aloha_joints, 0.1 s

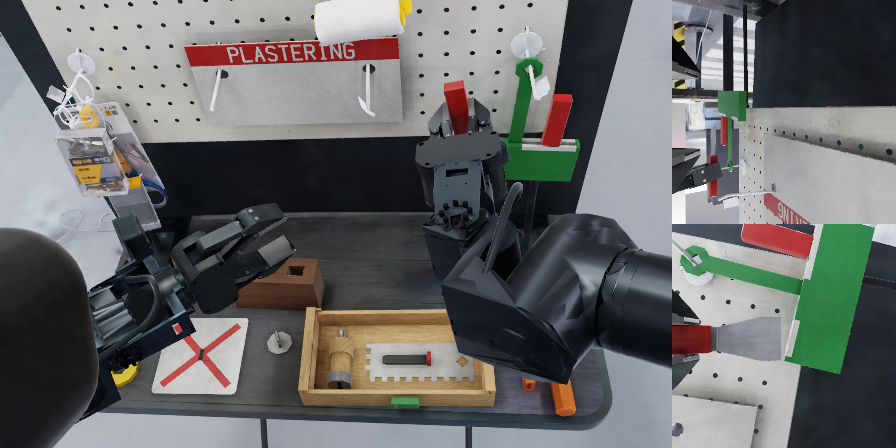R joints -67 -62 94 -116 108 5 58, 570 -230 377, 99 -2 -17, -1 99 -17, 21. L joints -16 28 -39 -91 119 18 -4, 503 -20 271, 61 -79 1, -1 0 100, 53. Camera 9 -202 883, 63 14 -76, 8 -99 -12
[-0.276, 0.491, -0.683, -1.592, 2.074, 0.314, -0.066, 0.50, -1.163, -1.084, 1.648, -2.025, 1.891, 0.087, 1.007, 0.20]

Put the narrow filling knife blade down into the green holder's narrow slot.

[-0.276, 0.491, -0.683, -1.592, 2.074, 0.314, -0.066, 0.51, -1.184, -1.043, 1.634, -1.959, 1.875, 0.064, 1.005, 0.06]
